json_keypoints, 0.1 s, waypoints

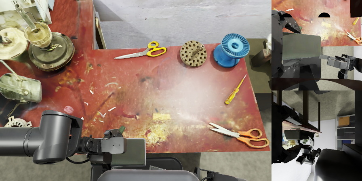R 104 -43 62, 24 97 -1, 0 1 100, 90. L 167 63 49, -1 -41 -91, -100 0 1, 106. Camera 150 8 844, 33 0 -94, 0 -100 0
{"right": {"points": [75.9, -160.0, 62.4, 104.1, -43.7, 6.7, 104.1, -43.1, 116.7]}, "left": {"points": [168.0, 112.9, 158.4, 104.1, 63.3, 49.7, 229.7, 63.2, 48.5]}}

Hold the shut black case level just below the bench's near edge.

{"right": {"points": [75.6, -159.3, 62.9, 104.3, -42.9, 7.4, 105.0, -42.8, 117.8]}, "left": {"points": [163.4, 115.4, 160.5, 108.0, 66.2, 51.9, 215.5, 63.5, 51.5]}}
